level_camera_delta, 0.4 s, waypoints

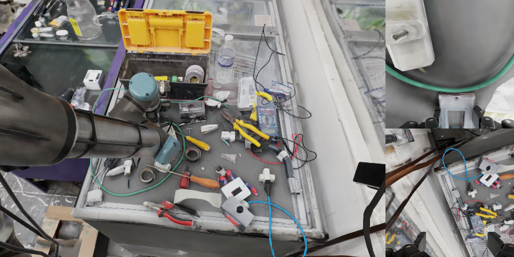R 292 341 126, 18 88 44, -92 -1 39, 88. L -152 762 587, -8 91 41, -98 0 -18, 46. Camera 768, 0 83 56, 100 0 0

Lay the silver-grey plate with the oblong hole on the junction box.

R500500500 L498452468500500500460
